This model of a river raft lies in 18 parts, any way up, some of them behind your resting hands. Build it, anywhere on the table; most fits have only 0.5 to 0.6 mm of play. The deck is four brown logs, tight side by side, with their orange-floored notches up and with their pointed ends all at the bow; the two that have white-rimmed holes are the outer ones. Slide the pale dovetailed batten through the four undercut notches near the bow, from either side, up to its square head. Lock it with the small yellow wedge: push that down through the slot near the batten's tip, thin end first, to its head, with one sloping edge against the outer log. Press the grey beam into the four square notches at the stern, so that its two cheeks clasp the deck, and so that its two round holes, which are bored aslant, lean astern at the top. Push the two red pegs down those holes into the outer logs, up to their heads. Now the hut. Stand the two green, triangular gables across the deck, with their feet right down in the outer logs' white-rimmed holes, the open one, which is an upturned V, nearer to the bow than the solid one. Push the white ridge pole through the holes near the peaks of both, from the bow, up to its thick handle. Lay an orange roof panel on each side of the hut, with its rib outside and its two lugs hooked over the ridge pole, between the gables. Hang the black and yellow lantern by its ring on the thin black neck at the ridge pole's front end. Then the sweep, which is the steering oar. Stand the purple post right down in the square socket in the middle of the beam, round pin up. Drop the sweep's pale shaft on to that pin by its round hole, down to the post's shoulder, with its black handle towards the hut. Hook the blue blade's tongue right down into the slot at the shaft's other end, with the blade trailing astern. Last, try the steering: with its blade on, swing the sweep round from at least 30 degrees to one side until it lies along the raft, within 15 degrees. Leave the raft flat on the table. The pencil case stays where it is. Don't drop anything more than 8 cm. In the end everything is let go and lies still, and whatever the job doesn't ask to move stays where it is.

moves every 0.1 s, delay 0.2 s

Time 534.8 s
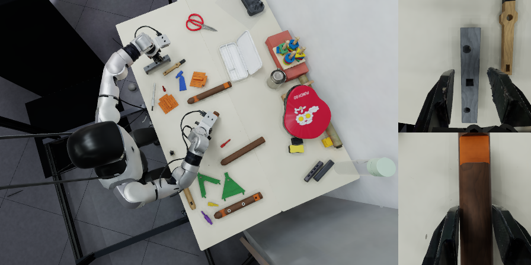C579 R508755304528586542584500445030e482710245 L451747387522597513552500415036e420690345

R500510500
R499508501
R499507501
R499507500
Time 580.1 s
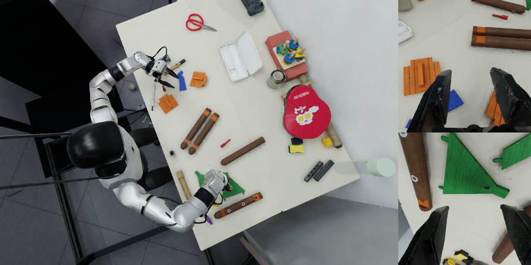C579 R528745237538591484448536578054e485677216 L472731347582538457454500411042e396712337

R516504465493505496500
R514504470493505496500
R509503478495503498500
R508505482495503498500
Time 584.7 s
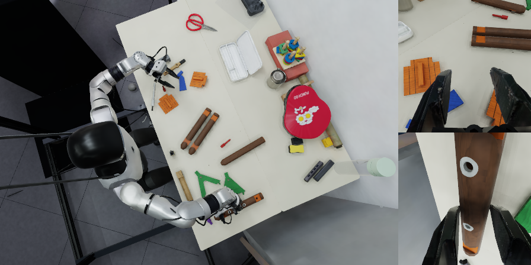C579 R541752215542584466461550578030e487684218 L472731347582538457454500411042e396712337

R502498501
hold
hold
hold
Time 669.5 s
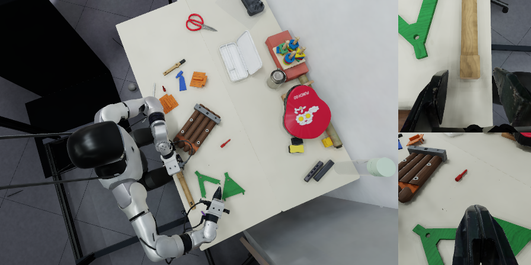C579 R520731238528537589596498471000e467686192 L473749249527573437408500461047e447719318

L505523490
L504517492
L503513494
L501507496500500499467
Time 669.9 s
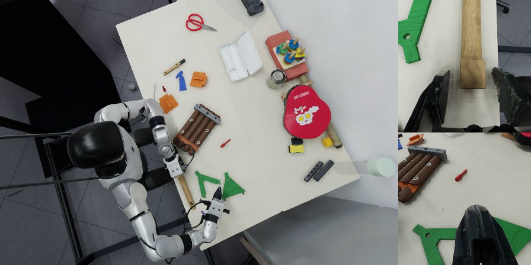C579 R520731238528537589596498471000e467686192 L475757246527573437408499460045e446721317

L500504498500500499467
L499501498500500500480
L499501499500501500488
L499501499500501500488
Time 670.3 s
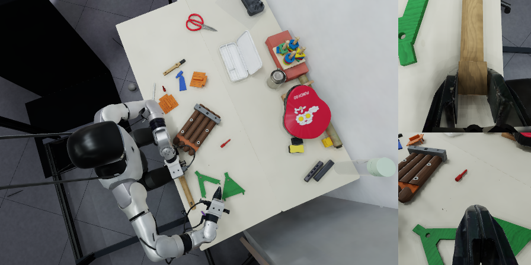C579 R520731238528537589596498471000e467686192 L476759245527572437408500460026e446721316

L499501499500500500488
L500497500
L499493500
L499482500
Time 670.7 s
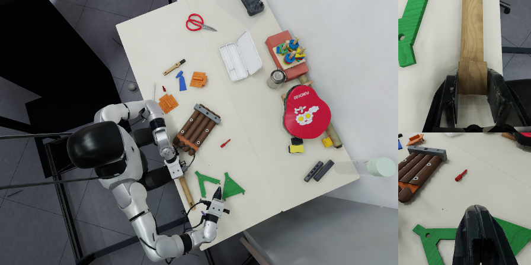C579 R520731238528537589596498471000e467686192 L476759245528572437408500460026e447721316

L499472499
L499476498
L499487498
L499495498
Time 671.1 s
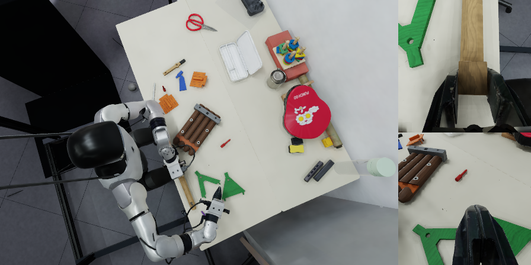C579 R520731238528537589596498471000e467686192 L476753245528573438408501460026e448720315

L500496498
L500496498
L500496498
L500497499
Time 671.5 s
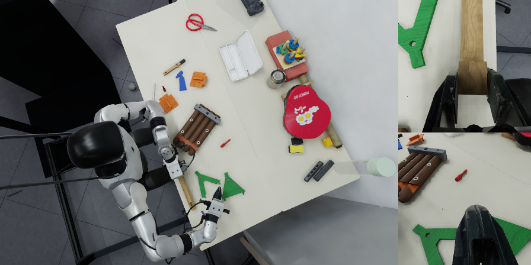C579 R520731238528537589596498471000e467686192 L476752245528573438408500460026e448720315

L500498499
hold
hold
hold
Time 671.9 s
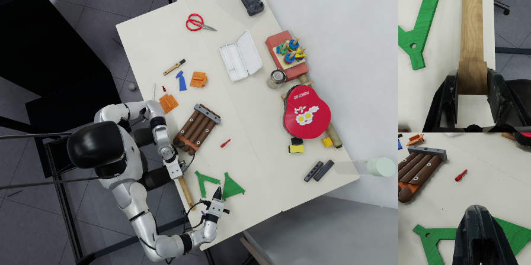C579 R520731238528537589596498471000e467685192 L476751245528573437408500460026e449719315

hold
R501491496 L500489503
R503481493 L499478507
R507476490503504499500 L504470514
R509477490506508498500 L510468519
R510480489507510497500 L514469520
R512481488508511496500 L516475525498497500490
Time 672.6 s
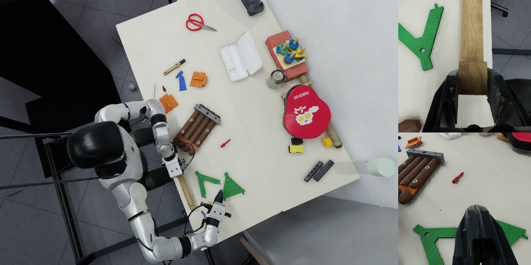C579 R521725234532535588594498467000e465683191 L477742248528572436408501461026e450716317

R514482486508512495500 L519481530495494498490e491484528
R514484485508512495500 L521484532493492496490e485489530
R514485484508512495500 L511487531491492494490
R515487483508512495500 L502492535491491494490
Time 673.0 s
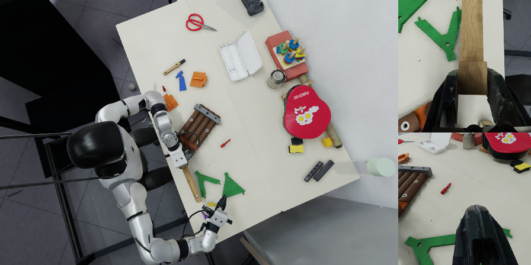C579 R525720229545526586589498454000e464681191 L483735259532570436410500456026e447711325

R515488480507513495500 L496494540491491493490
R514489479507513495500 L490494536492492492490
R513491480507513496500 L485495532493494492490
R513492480507512496500 L481497531494495492490
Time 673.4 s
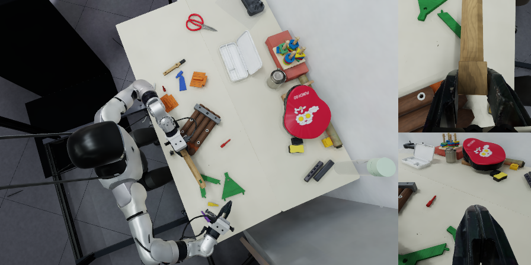C579 R530716223557517580582498442000e463682190 L481734272542561433416498446026e433711336

R510490488505508495500 L488496521496497493490
R511483490506508493500 L486497520500497495490
R509486487506509493500 L482499522502496498490
R509488484508511494500 L475505532504494501490
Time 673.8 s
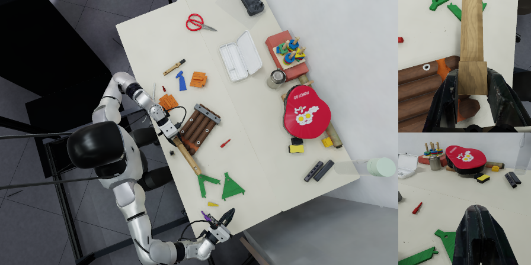C579 R533716217567511573574500433000e461685189 L474734280548554431418499442026e415708341

R509486490506507493500 L484500520502496499490
R506488489500506498500 L484500519502497498490
R503493486495505504500 L480502520502497499490
R500497484493505508500 L472507529504495501490
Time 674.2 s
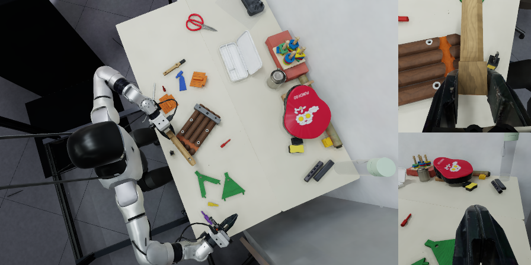C579 R535713212575504566567501425000e459686188 L467736288551557436423498436026e403698342

R502494492497503504500 L486498517502498497490
R501492493497502504500 L490496516502499494490
R498495491495503506500 L489497520502497494490
R497496488493504508500 L477506530506496498490e541443488
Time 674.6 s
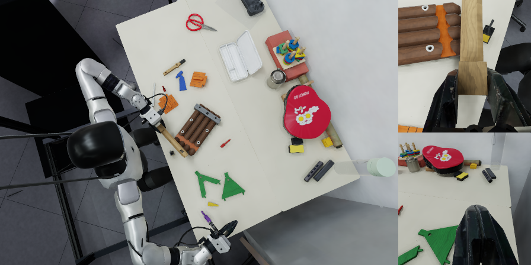C579 R534714206577516562562502422000e457681187 L458739295553560440427496432026e396683340

R503486499497501501500 L492499525508499495490e559439495
R504482501498501499500 L491500516505503495490e572447502
R498490496495501502500 L506490522505501486490e556471501
R491499488492503507500 L500495530508499487490e540483500
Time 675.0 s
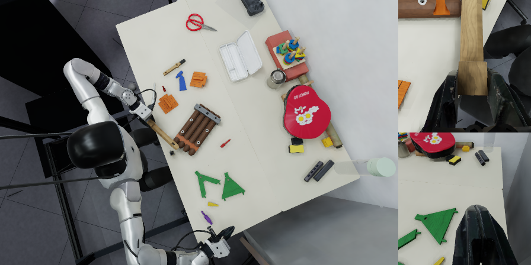C579 R533715202578528557559502419000e454677187 L443746302548568444433487427026e393676337

R496496494494501505500e484504494 L502495524507500489490e531490498
R490502490495501504500e484506494 L484510521504497499490e525498501
R485509485496502503500 L474520520503494505490e523503503
R481513482495502504500 L470523521503493506490e521506504
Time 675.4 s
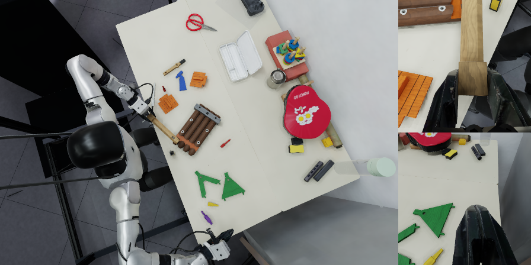C579 R530715199577536552556500417000e449678185 L444744310558564449434501425026e398673338

R485509486497501502500 L472521517503494506490e519506504
R490505491 L477516512502496506490e518504503
R492507492 L484514506502497506490e516504503
R493510491 L489513503501497505490e514504503
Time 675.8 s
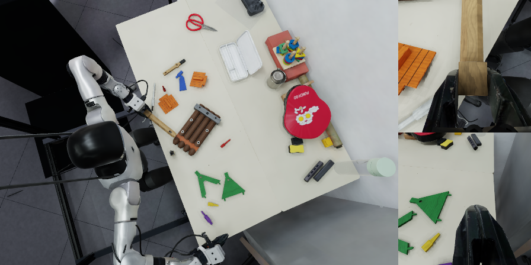C579 R525718194577541549554499416000e445679184 L439750316559567455439502421026e398675339

R493511490 L491513502501497505490e513505503
R493510490 L490513502501497505490e512504503
R494509491 L490512503502497505490e510502502
R494509492 L490512502502497505490e509502502
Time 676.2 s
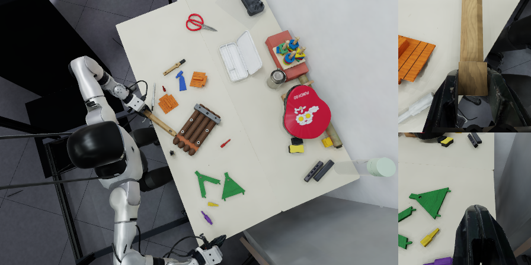C579 R523721192577541550555499416000e445680184 L439752316560568457440502420026e398677339

R494509492 L490511503502497506490e508502502
R494509492 L490511501501498506490e507502502
R495506494 L490509501500498505490e507501502
R496504495 L491506501500498504490e506501501
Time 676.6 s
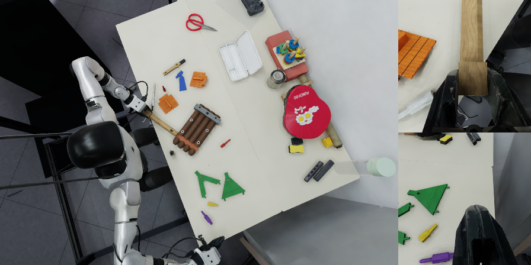C579 R523723191577540550554499416000e445681183 L439755316559570459442502419026e399678340

R497503497 L491505503501498503490e506499501
R497502497 L490505502501499504490e506499501
R497502497 L490505502500499504490e506499501
R498502497 L489505501500500504490e506499501
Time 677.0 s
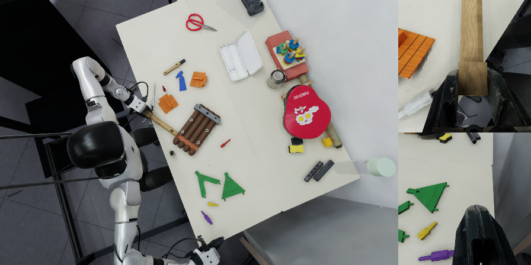C579 R522724190577541549554499416000e445682183 L439755316560570460443502418026e399678340

R499501498 L491504501500499503490e506499501
L494502501e506499501
L497501501e506499501
Le506499501
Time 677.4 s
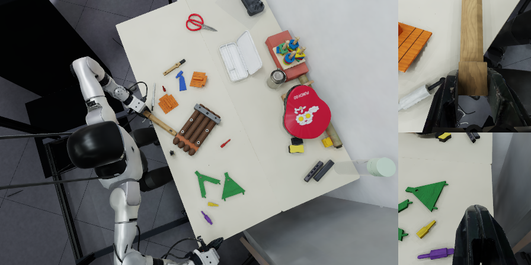C579 R522724189577541549554499416000e445682183 L437756316558571461443500418026e399678340

Le506500501
Le506500501
R497503510498492501500
R494505522497484501500
R491508533497480501500
R489510538497479501500
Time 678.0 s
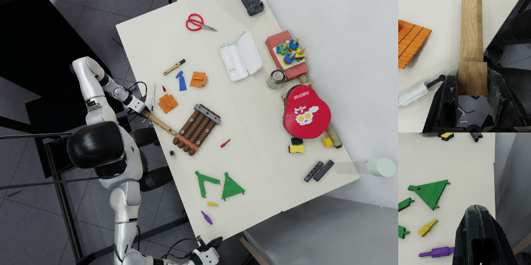C579 R521725193573542554561498421000e445682183 L437756317558571461444500417026e399678340

R490509531498484501500
R490509533498485501500
R489510536498486501500
R490510541498485501500
